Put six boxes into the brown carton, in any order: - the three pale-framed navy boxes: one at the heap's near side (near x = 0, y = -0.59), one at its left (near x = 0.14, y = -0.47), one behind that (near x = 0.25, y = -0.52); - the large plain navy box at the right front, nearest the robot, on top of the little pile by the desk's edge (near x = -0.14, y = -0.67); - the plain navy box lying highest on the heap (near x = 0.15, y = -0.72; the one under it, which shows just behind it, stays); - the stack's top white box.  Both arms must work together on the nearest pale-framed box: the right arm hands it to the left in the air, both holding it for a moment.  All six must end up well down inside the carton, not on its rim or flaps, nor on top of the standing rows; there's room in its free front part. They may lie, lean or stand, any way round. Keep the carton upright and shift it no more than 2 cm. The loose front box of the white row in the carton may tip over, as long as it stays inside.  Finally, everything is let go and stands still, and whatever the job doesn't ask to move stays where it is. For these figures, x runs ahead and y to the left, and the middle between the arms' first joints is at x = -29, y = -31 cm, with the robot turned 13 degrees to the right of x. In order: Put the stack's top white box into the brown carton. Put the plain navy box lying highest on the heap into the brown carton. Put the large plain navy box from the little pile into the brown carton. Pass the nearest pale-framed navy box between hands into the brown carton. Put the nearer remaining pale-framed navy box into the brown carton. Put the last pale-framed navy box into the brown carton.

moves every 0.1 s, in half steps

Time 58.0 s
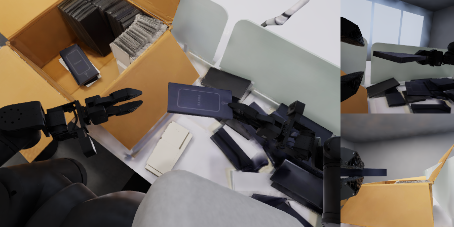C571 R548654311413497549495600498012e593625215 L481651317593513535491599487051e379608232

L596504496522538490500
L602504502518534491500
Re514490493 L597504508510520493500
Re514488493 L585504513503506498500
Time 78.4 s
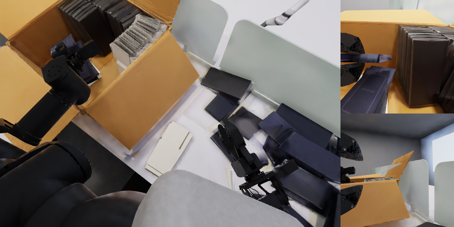C571 R541653297458502591499600497048e595630158 L388682388459553574539584461014e395633264

L501562516497494499500
L502542503
L499522498
L497510499
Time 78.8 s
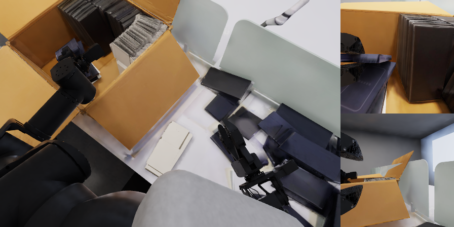C571 R541653297458502591499600497048e595630158 L388689389458554573539583461014e399637266

hold
hold
hold
L501516497494500499540
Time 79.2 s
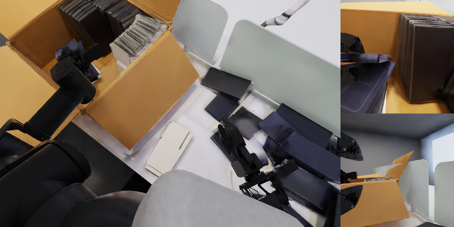C571 R541653297458502591499600497048e595630158 L388690389459555573540583461018e399636267

L504528495489502498540
L507538493483504497540
L507542493482504495522
L513536487482502495511
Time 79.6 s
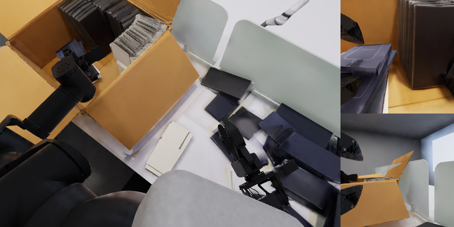C571 R541653297458502591499600497048e595630158 L390698387462564567541576451060e399635269

L514528478482502495500
L518514473487502494500
L519504471492500496500
L515470476
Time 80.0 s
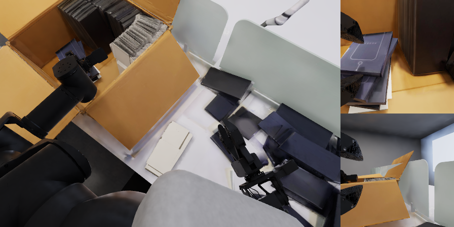C571 R541653297458502591499600497048e595630158 L393700382464571561544571444062e397633270

L512438482
L514400486500506500500
L517382479498512501500
L525378466499524506500
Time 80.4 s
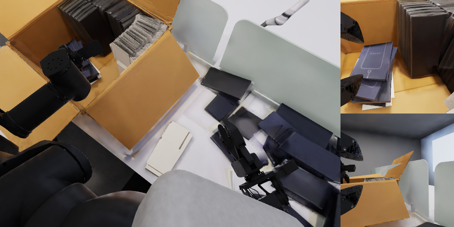C571 R541653297458502591499600497048e595630158 L396681377468572562541569440062e389623268

L533384452498532508500
L537396440498534508500
L537400437498532508500
L530418441499520506500
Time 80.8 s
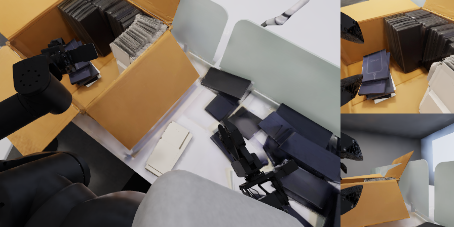C571 R541653297458502591499600497048e595630158 L404661365479572566523570432062e379609258

L525432452502510503500
L518456466e494488484
L512472478
L505490489
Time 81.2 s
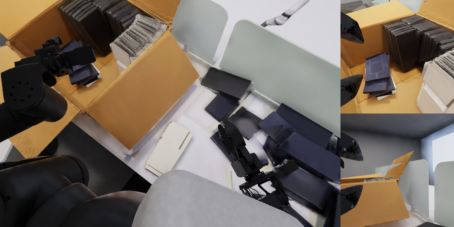C571 R541653297458502591499600497048e595630158 L407652359480571568521571432062e377605254

L502496496
hold
hold
hold
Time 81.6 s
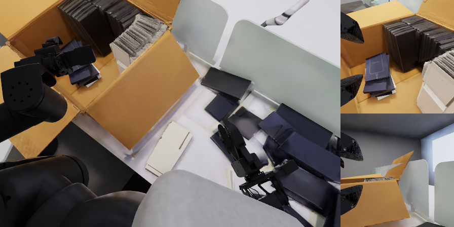C571 R541653297458502591499600497048e595630158 L407652359480571568521571432062e377605254

hold
hold
hold
hold
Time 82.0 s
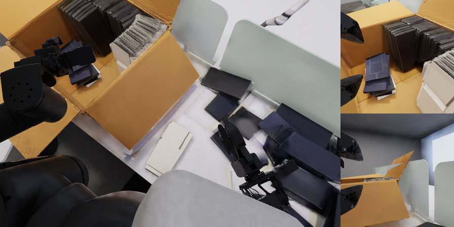C571 R541653297458502591499600497048e595630158 L407652359480571568521571432062e377605254

hold
hold
hold
hold
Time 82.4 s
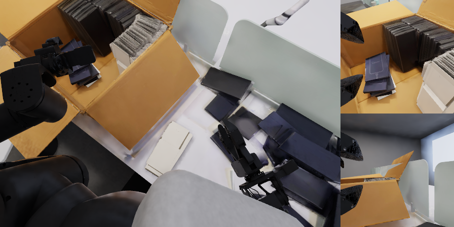C571 R541653297458502591499600497048e595630158 L407652359480571568521571432062e377605254

done
